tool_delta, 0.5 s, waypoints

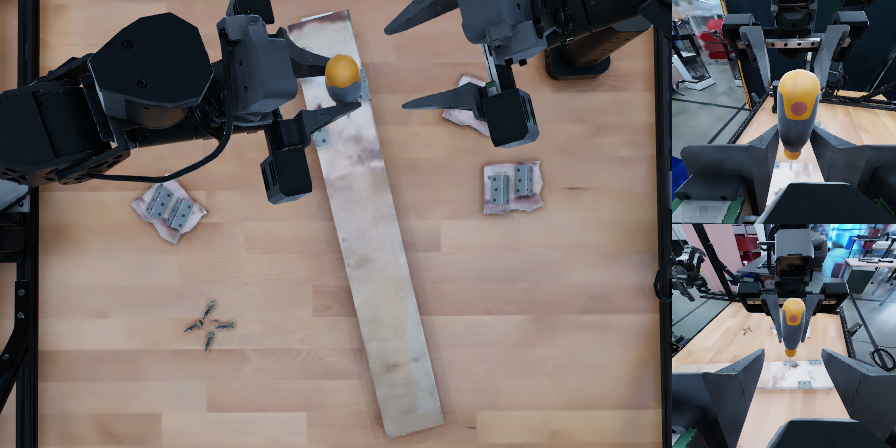R 62 479 149, -84 51 -20, -23 0 97, 63. L 5 511 138, 91 35 21, 22 -1 -97, 32. Camera 750, 0 100 2, 100 0 0

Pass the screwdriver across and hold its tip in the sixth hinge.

R533500547501502499501 L500500500500500500487
